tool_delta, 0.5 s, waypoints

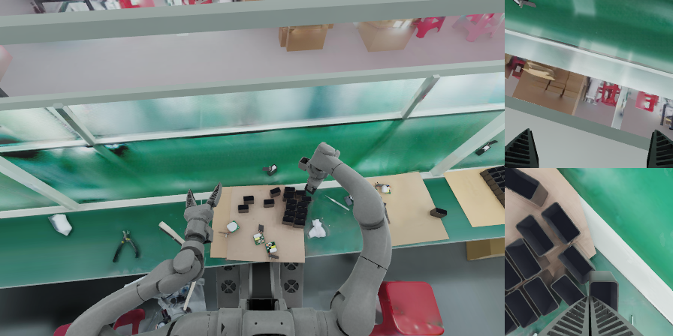R 289 1202 547, 1 100 0, 64 -1 77, 0. L -194 954 436, 0 35 94, -95 28 -11, 119. Camera 1324, 0 87 49, 100 0 0

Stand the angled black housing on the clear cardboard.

R515473499501500493500
